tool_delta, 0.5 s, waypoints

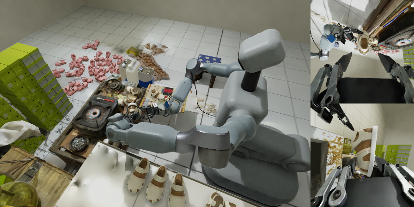R -127 880 640, -89 -25 -38, -34 -18 92, 56. L -144 761 551, 1 67 74, -98 16 -12, 77. Camera 1093, 0 77 64, 100 0 0

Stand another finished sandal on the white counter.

R504495510503505500459 L498501510501495498501
